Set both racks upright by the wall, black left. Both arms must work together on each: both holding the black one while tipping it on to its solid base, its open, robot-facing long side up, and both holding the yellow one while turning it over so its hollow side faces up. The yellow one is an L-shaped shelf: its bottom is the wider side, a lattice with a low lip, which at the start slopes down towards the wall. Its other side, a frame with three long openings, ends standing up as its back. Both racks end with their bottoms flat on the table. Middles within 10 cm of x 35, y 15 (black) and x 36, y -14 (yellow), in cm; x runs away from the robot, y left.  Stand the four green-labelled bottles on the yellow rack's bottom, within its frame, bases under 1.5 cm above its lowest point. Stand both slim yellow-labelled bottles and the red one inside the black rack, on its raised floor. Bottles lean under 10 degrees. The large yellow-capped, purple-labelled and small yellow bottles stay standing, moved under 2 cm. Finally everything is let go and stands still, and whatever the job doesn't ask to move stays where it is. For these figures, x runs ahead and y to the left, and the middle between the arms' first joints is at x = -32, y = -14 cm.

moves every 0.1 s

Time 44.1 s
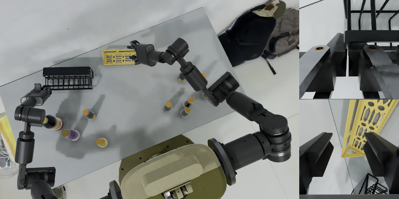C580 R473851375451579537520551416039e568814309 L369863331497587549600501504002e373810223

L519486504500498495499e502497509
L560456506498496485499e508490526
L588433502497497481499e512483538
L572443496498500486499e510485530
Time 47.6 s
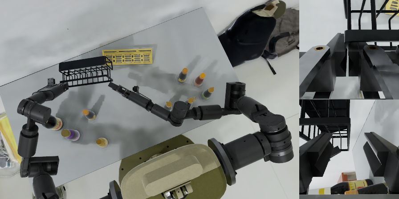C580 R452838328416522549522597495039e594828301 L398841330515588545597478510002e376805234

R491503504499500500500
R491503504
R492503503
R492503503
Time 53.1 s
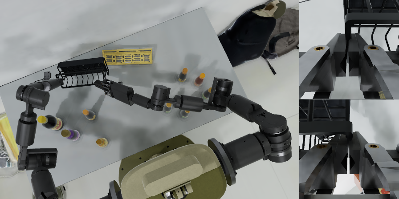C580 R433849333418543539515580443002e574820304 L389846336508593536599487509002e377796242

R489504499483503501499 L490505508497502502500
R489504500483503501499e487494499 L491504508497502502500
R489503500482502501499 L490504508497502503500
R489503500482503501499 L490506508497502503500
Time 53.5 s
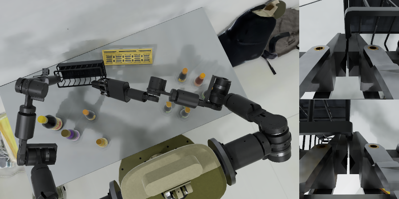C580 R428851333419551530511562423002e569817305 L385849339506595531599491507002e378792246

R489502501483503501499 L491505508497502502500
R493501499490501500499 L494502504
R493501500490501501499 L494502505499502501500
R491503501485502501499 L492505507497502502500
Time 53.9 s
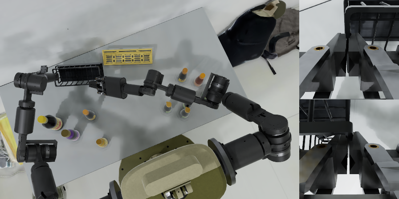C580 R425852334419555521508546411002e565813306 L382851342505596528600494506002e380787250

R494501501490501500499 L495502506
R493499501490502501499 L495501506499502501500
R491501501485502501499 L492505507498503502500
R494501500490501500499e493489506 L495503505
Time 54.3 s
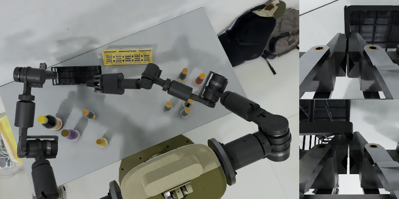C580 R422853334419557514505529404002e561809307 L379852344503597525600496504002e382782254

R493499501490502501499 L495502506499502501500
R490501503486502501499 L491506507497503501500
R493500501490501501499 L495502506
R493498501490501501499 L495501506499502501500
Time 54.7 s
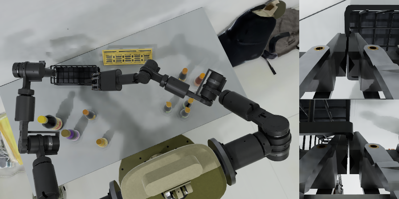C580 R419854335419558505502511401002e556805308 L376854347503598522600497501002e386775259

R491501503486502501499 L492506507498503501500
R492498501489502501499 L495503506
R496502500495501500499 L498501504
R497505500498500500499 L498506501499501501500e513485509
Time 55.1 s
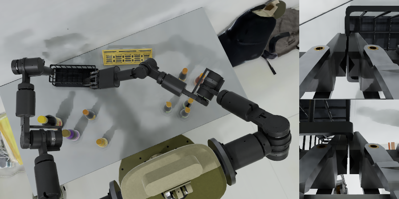C580 R417855336419558501499500400002e553801307 L374856348502598521600498499002e390769262

R498505499 L499506501e512487508
R499504499 L501504502
R500503500e501498504 L500503500
R500502500e502497504 L500503500
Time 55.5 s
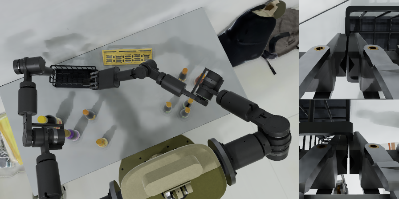C580 R417857336418558500499499400002e552800307 L374858348502598520600498499002e393767263

L500502500
hold
R500500500500499501540 L500500500500501500540
R500500500500499500540 L500500499500501500540
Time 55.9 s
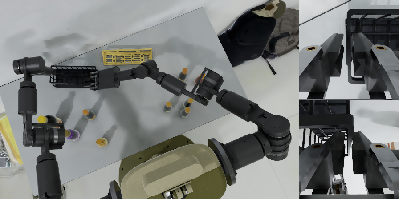C580 R417857336418557500499499400018e552800307 L374858349502598521600498499021e393767264

R500500500500500500535 L500500499500501500533
R500500500501500500515 L500500500500500500513
Le503496502
hold
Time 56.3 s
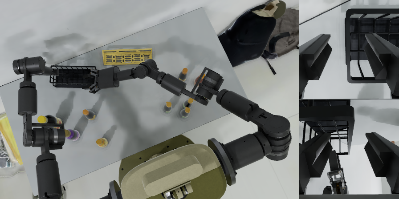C580 R416856336418557500500499400042e552800308 L374858348502598520600498499042e393767264

hold
hold
R502494500 L500494500
R503488500 L500488499
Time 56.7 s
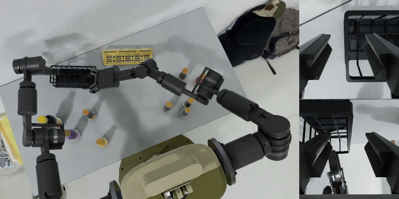C580 R416854335418557500499499400042e553800308 L375856349502598521600498498042e392767263

R505488500 L499486498
R505488500 L499487498
R505488501 L499487498
R505487501 L500486499
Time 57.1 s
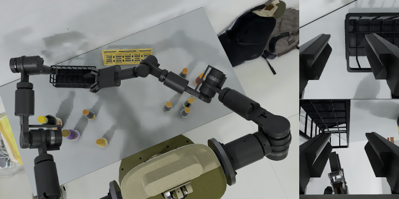C580 R418849335418557500499499400042e556801311 L375851348502598520600498498042e390768262

R505487501 L499486499
R503493501 L499492499
R502499500 L500497500
R501500500e503498504
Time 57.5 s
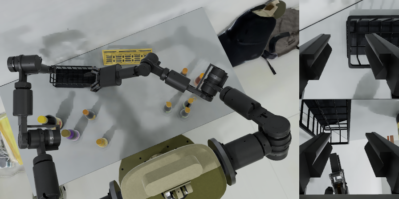C580 R420846335418557500500499400042e557801312 L374847348502598521600499498042e389767262

Re502497504
hold
hold
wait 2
R504501502498500501500e504503501
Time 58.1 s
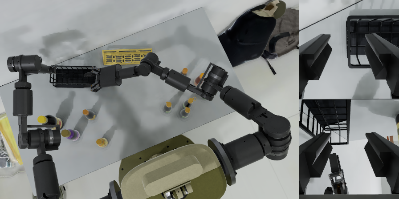C580 R420846336418557500500499400042e559801313 L374847348502598521600499498042e389767262

R515502510494502502500e514511503
R531503522488505503500e527521505
R550505534484506505500e541530505
R570503544484507507500e555536504
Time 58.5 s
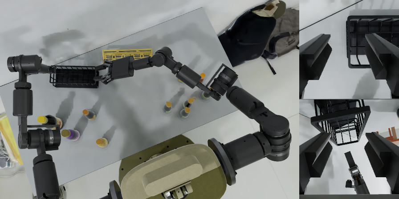C580 R436846347414551496494482402042e572810314 L374847348502598521600499498042e389767262

R590500552486508508500e568538500
R607496552491508509500e577535495
R621491546497506508500e585529490
R628486531503503504500e587519487
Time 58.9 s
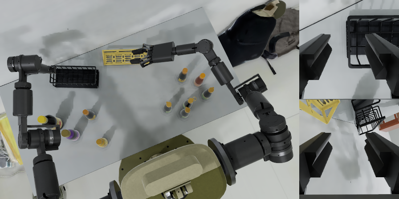C580 R482842366408539500488472405042e604823312 L374847348502598521600499498042e389767262

R625480512508499501500e586508484
R614479490512495497500e582498483
R597480474514491494500e574489484
R578484463514488492500e563483488
